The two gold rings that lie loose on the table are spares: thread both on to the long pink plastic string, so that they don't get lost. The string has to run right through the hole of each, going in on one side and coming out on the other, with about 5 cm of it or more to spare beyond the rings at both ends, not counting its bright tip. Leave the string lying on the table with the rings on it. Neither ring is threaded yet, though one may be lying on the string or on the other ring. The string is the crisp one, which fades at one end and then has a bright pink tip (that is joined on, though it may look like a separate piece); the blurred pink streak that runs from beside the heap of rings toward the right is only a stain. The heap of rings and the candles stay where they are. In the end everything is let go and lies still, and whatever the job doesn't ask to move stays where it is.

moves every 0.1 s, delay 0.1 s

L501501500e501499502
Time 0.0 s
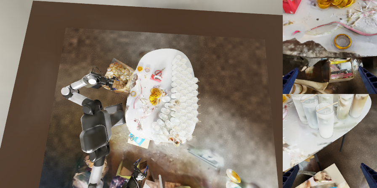C585 R513738084560556557570498429104e408688063 L433743300579560488484501401103e324699273

L505503500500501502500e505495508
L509508500500502505500e511490517
L514512501500503508500e518486524
L518515500500503510500e525482530
L522517499501504510500e531480532
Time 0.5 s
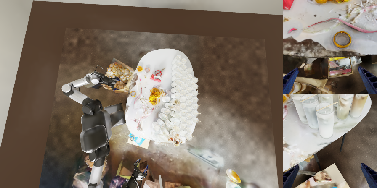C585 R513738084560556557570498429104e408688063 L438747300573567485481499402103e330695281

L524520497501505511500e537479533
L527522494502505512500e544479532
L529524491503505512500e550479530
L529526487504506512500e555481526
L529528484504506511500e558484521
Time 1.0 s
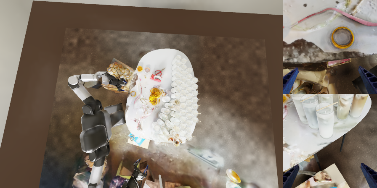C585 R513738084560556557570498429104e408688063 L452758296556581482473498404103e352684297

L528527481504506510500e559487515
L526528479504506509500e559490510
L524527477504507508500e556493505
L520525477504506507500e551496501
L517521478503505505500e544498498
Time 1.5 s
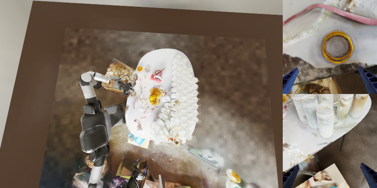C585 R513738084560556557570498429104e408688063 L466772285540590483463499407103e381678304

L513517481502505504500e535498496
L510513486502504503500e526500496
L506508493e515501498
L503503497e505500499
hold
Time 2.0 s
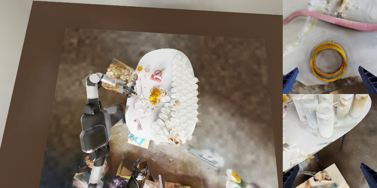C585 R513738084560556557570498429104e408688063 L471779278534593484457500410103e396678303

hold
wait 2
L499506501
L499512501
L497515501
L497514500
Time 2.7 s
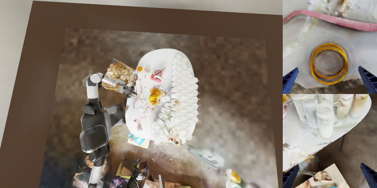C585 R513738084560556557570498429104e408688063 L472781278534593484457500410103e397678303

L498515501
L498516501
L497511501
L497508500
L499508500
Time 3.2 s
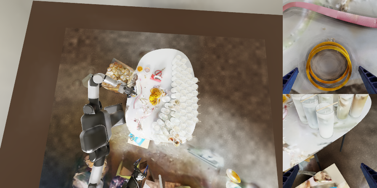C585 R513738084560556557570498429104e408688063 L471788278534593484457500410103e400680303

L499506500500500500460
L499503501500500500460
L498501500500500501475
L498501500500500501488
L498501500500500500488
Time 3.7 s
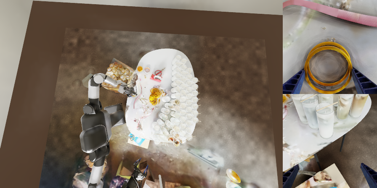C585 R513738084560556557570498429104e408688063 L471790278534593484457500410076e401681303

L499501500500500500488
L499495500
L499489500
L501484499
L502483498
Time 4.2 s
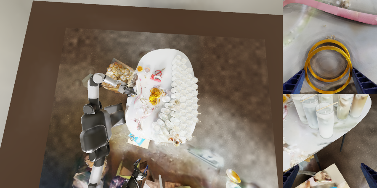C585 R513738084560556557570498429104e408688063 L470787279533593484457500410076e399680303

L502483498
L503483499
L503483499
L502483499
L502489498
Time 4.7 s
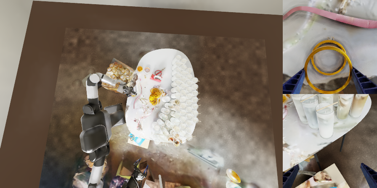C585 R513738084560556557570498429104e408688063 L470780279533593484457500410076e395678303

L503496498
L502498499
L501498499
L501498499
L502498499
L502499500
hold
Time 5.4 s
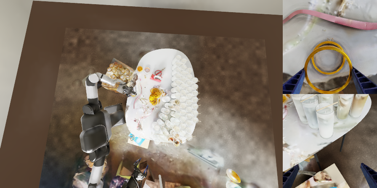C585 R513738084560556557570498429104e408688063 L470778278534593484457500410076e396678303

hold
L504501491501503500490e508500498
L512504466502512501490e528501494
L518508432502522501490e549505487
L515511407501527501490e560510479
L505512397499528501490e560515474
L496510407497524501490e549517474
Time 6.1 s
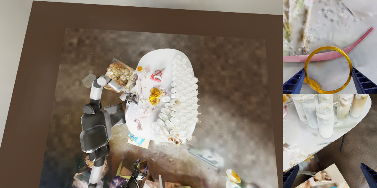C585 R513738084560556557570498429104e408688063 L478781248527593477430502428076e414680297

L492507439497515501490e530513482
L495503476499506500490e511506493
L498502496
L499502500
L498501500
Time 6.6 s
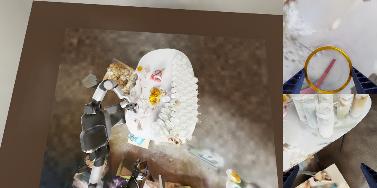C585 R513738084560556557570498429104e408688063 L477783227522593470418501442076e426684291

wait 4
L499507501
L498512501
L496515501
L497515502
L498511502
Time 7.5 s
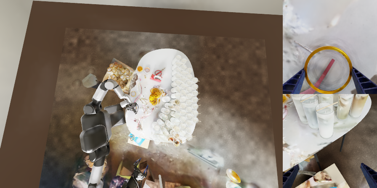C585 R513738084560556557570498429104e408688063 L476787227522593469418501443076e427686291

L499509501
L500511500
L500508501500500501521
L500503501500500501521
L501501501500500500514
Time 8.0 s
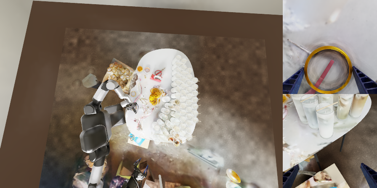C585 R513738084560556557570498429104e408688063 L475792227521593469418500443088e428689290

hold
hold
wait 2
L500494500
L500488500
L501484500
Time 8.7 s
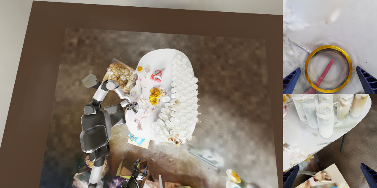C585 R513738084560556557570498429104e408688063 L475791228521593470418500443096e428688290

L501487499
L501487499500500499507
L500485499500500500507
L500484499
L501484499
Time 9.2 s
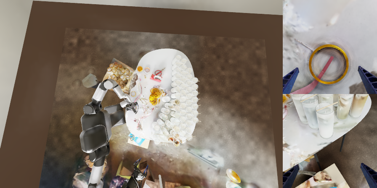C585 R513738084560556557570498429104e408688063 L475784228521593470418500442102e426685291

L501490499
L501496499
hold
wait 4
L506501532503491502500e490499508
L509505603509471508500e469498521
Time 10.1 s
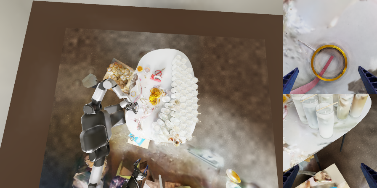C585 R513738084560556557570498429104e408688063 L476781230521593471419500441102e423683292

L496506653512457513500e453497528
L482503627509464511500e459498521
L487501555504484505500e482500508
L497502509501497501500
L500502499
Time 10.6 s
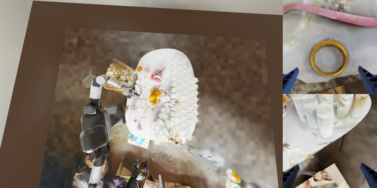C585 R513738084560556557570498429104e408688063 L472782278516598492455500411102e409682300

hold
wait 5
L499506500
L499512500
L498512501
L499512502
